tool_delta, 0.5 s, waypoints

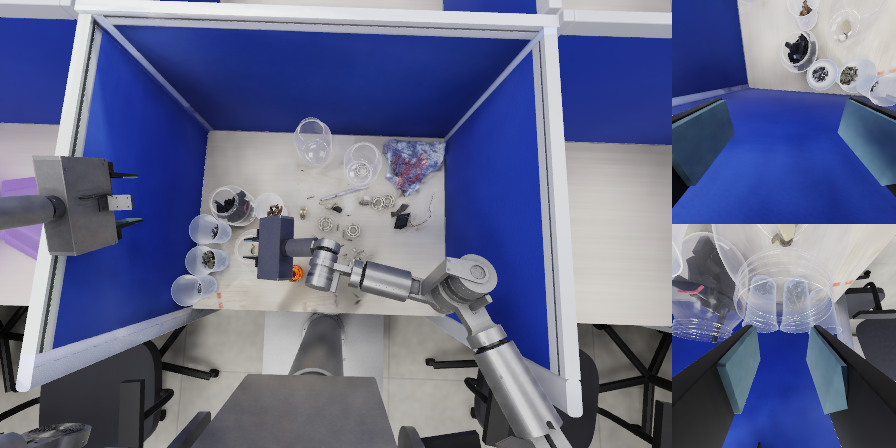R -232 765 23, -76 65 1, -1 0 -100, 37. L -420 561 118, 3 96 29, -1 29 -96, 82. Camera 982, 0 99 12, 100 0 0

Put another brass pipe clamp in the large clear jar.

R503491486503503501501 L500500500
